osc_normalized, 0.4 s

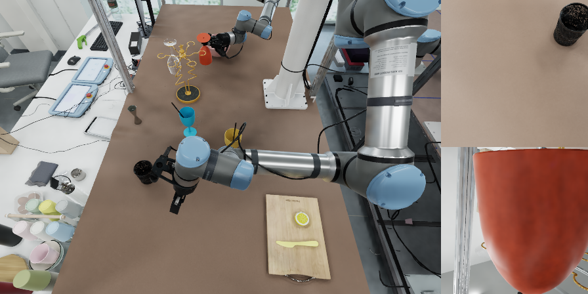R 500 -122 273, 74 63 22, -62 77 -12, 14. L 516 820 276, 23 0 -97, -25 -97 -6, 87. Camera 375 1109 1021, 1 -56 -83, -100 -3 1

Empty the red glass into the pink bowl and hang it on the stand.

[-0.001, -0.010, -0.001, -0.013, 0.010, 0.001, 1.00, 0.000, 0.000, 0.000, 0.000, 0.000, 0.000, -1.00]
